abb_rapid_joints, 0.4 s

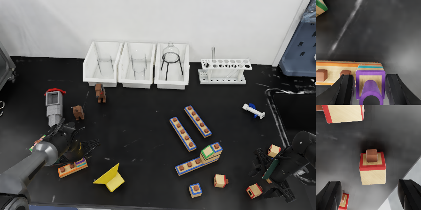R joints -8 102 -62 17 66 52, 289 -282 62, -9 27 -96, -92 -39 -3, 55. L joints -3 102 -61 12 45 -43, 352 313 51, 22 14 -97, 53 -85 -1, 31. Camera -1 24 766, 65 3 -76, 5 -100 0
T_ROB_R: MoveAbsJ [-8.1,102.5,-62.4,16.5,66.2,52.0], vmax, fine, tool0;
T_ROB_R: g_MoveTo 55.4;
T_ROB_L: MoveAbsJ [-3.0,102.0,-60.8,12.5,44.6,-42.8], vmax, fine, tool0;
T_ROB_L: g_MoveTo 30.5;

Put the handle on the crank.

T_ROB_R: MoveAbsJ [-7.6,102.0,-65.7,16.3,66.4,49.2], vmax, fine, tool0;
T_ROB_R: g_MoveTo 55.5;
T_ROB_L: MoveAbsJ [-3.0,101.7,-60.7,11.9,43.4,-42.1], vmax, fine, tool0;
T_ROB_L: g_MoveTo 55.4;
